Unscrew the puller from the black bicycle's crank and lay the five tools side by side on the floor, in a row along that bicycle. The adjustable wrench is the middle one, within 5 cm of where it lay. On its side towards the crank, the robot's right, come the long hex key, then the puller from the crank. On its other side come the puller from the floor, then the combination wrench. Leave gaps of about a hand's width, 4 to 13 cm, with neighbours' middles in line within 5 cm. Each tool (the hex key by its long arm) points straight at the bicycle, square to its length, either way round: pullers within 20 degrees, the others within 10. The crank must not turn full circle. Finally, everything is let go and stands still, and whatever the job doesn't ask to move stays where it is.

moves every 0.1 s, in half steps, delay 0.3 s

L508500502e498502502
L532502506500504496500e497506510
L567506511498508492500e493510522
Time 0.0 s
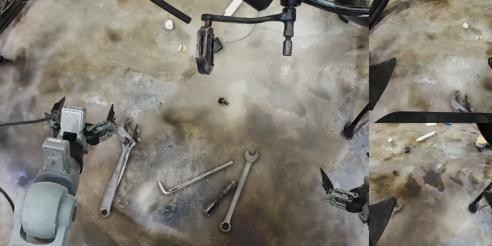C577 R579771291476558578595499530102e606682158 L448773327509558581600498491102e427721176

L597510511495510488500e488514535
L627512508495514486500e484518545
L646516499493518486500e483518555
L659522486489522489500e481520563
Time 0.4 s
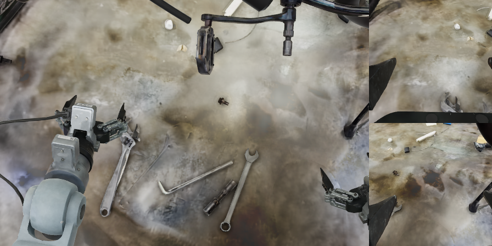C577 R579771291476558578595499530102e606682158 L459774329514558580599493487102e426723181

L667528471488526493500e480518571
L666534453486528497500e478516577
L655544432482530501500e476512579
L638554415482532507500e476508581
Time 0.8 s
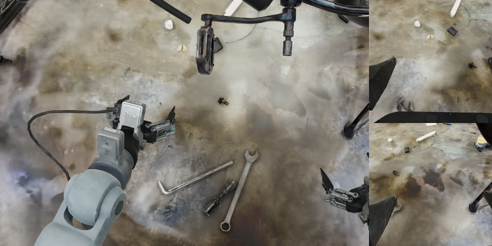C577 R579771291476558578595499530102e606682158 L490778327530561573595483475102e423726192

L611562404483532511500e474504581
L585572396483532517500e476500579
L553578393485530523500e476496577
L527580395485530525500e478492573
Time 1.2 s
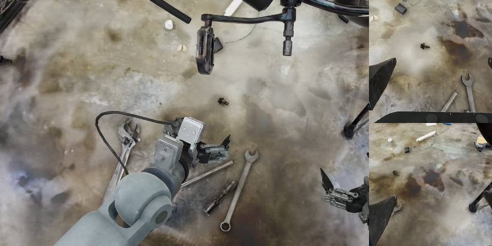C577 R579771291476558578595499530102e606682158 L515786314541570559590481460102e419728206

L499578402487528527500e479490567
L480572417491522526500e481488559
L468566430493520524500e485488551
L465554444495516522500e488490543
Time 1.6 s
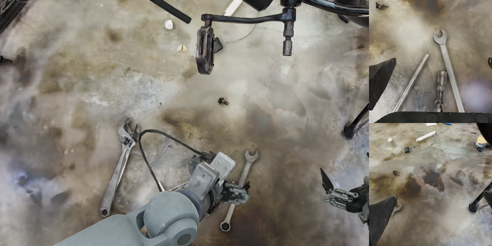C577 R579771291476558578595499530102e606682158 L525803290539583540581490443102e414727221

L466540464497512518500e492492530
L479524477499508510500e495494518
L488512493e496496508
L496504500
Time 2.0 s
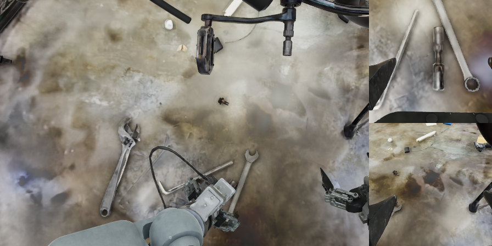C577 R579771291476558578595499530102e606682158 L520814278530589533575499434102e411725230

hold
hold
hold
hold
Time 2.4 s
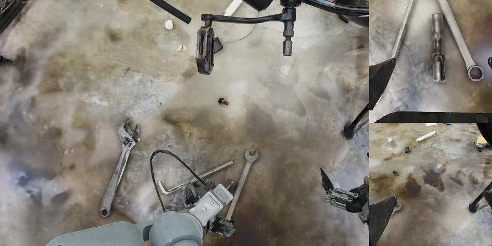C577 R579771291476558578595499530102e606682158 L519816277529590532575500433102e411724231

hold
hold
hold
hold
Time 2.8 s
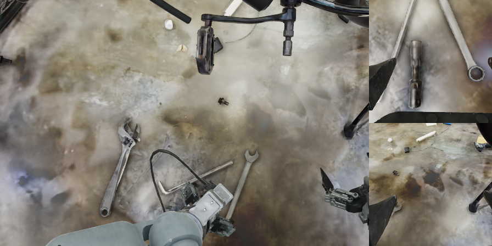C577 R579771291476558578595499530102e606682158 L519816277529590532575500433102e411724231

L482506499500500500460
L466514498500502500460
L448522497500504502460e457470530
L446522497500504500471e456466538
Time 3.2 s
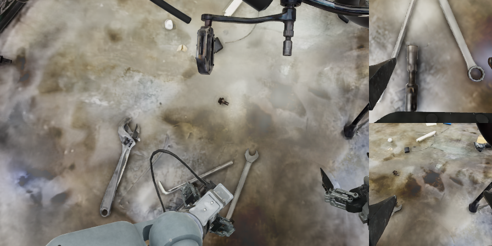C577 R579771291476558578595499530102e606682158 L519816277529590532575500433097e410724232

L446522501500504502483
L454520496500502502492
L466514498
L474518497e487484525
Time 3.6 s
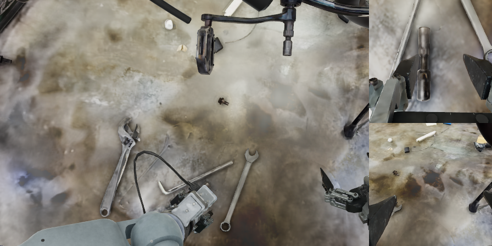C577 R579771291476558578595499530102e606682158 L508821277529590532573500432046e403719236

L484522499e496488530
L488518503
L492516500
L498516498
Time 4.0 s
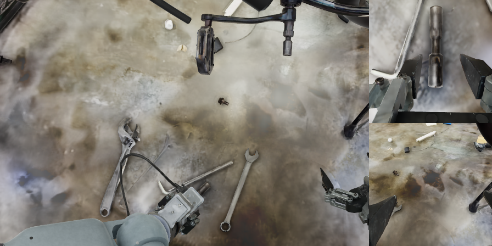C577 R579771291476558578595499530102e606682158 L504823276530590532573500432045e399716238

L500516500
L500514498e505498518
L500510498e503496520
L498508500
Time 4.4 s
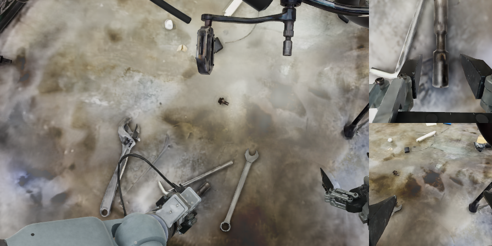C577 R579771291476558578595499530102e606682158 L503827277529590532573500432045e400716241

L498504500
hold
hold
hold
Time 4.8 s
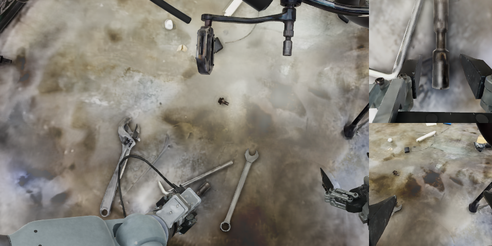C577 R579771291476558578595499530102e606682158 L502828276529590532573500432045e401716242

L502500500500502500460
L502500500500502500460
L500500502500500500467
L500500500500500500480
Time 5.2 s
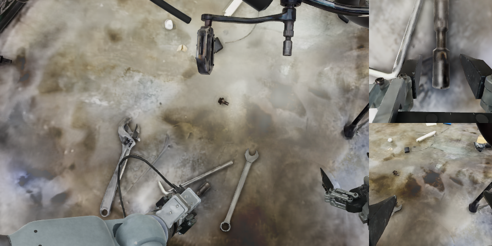C577 R579771291476558578595499530102e606682158 L503828276529590532573500432034e401716242

L500500500500500500480
L500500500500500500480
L500478500500498500490
L500454500500496500490
L490440507500486498490
L483440511500478498490
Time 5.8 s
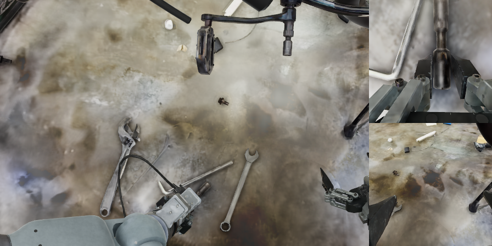C577 R579771291476558578595499530102e606682158 L502828276529590532573501432022e400715242

L459464518500478498490e468478496
L447486525500480498490e466472502
L430500534502482500490
L436498533502482500490
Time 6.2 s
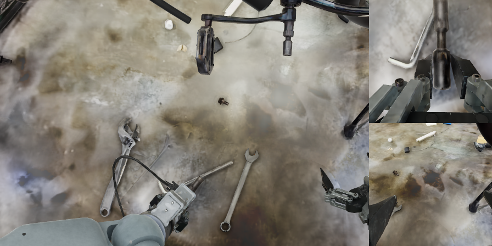C577 R579771291476558578595499530102e606682158 L498818278525590534581500441022e395712240

L434498531500480500490
L436498531500480498490
L434500531500480498490
L434502531500480500490
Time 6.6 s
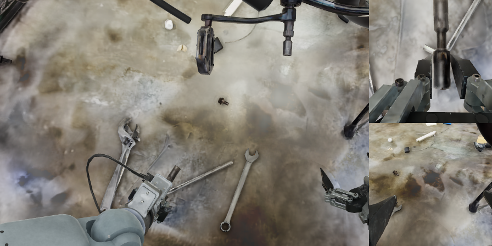C577 R579771291476558578595499530102e606682158 L483818285520590538588501453022e389707239

L432502532502480500490
L432502532502478500490
L429502530500478500490
L432500532500480500490
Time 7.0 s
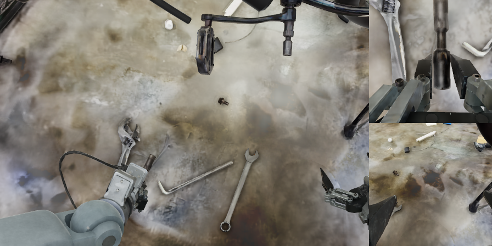C577 R579771291476558578595499530102e606682158 L470819291515590541594500465022e384703236

L430500534500480500490
L430502534502480500490
L432502534502480502490
L439502527500482502490
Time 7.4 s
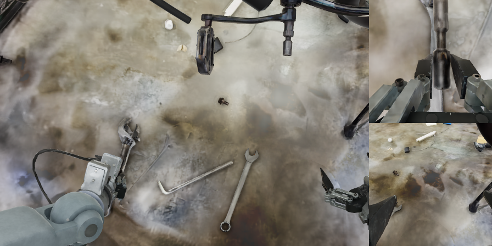C577 R579771291476558578595499530102e606682158 L457819295510590542597500477021e381699234

L455500522500488500490
L469512516502488500490
L479520511502488500490
L486524505500490500490
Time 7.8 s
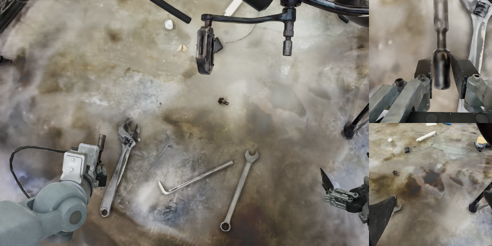C577 R579771291476558578595499530102e606682158 L445820301504590542599500490021e378697233

L486518507500492500490
L492510506
L498508504
L502512502
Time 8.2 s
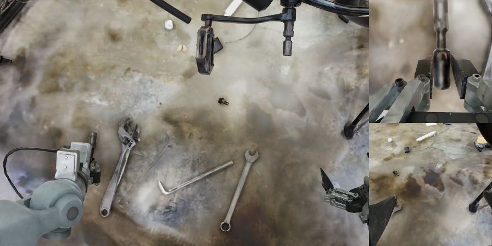C577 R579771291476558578595499530102e606682158 L441824302501590543600500496021e379698233

L500514502
L498514502
L498512500
L500510500
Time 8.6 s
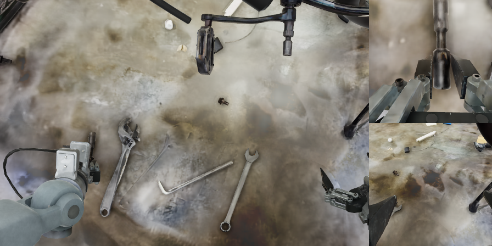C577 R579771291476558578595499530102e606682158 L440826303501590543600500498021e380699233

L502504500
hold
hold
hold
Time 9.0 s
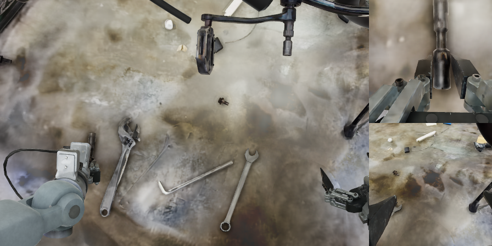C577 R579771291476558578595499530102e606682158 L440828303500590543600500498021e381700233

L500500500500498500524
L500500500500498500524
L502500500500500500520
L500500500500500500506
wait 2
